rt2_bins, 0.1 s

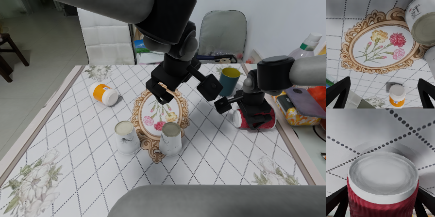R 423 -228 36, 1 -26 -97, 100 4 0, 79. L 401 40 175, 28 6 -96, -78 60 -19, 89. Base. Camera 62 61 452, 70 1 -72, 1 -100 0

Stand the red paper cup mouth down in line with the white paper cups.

0 127 128 127 129 129 129 45 128 128 128 128 128 128 0 128 128 128
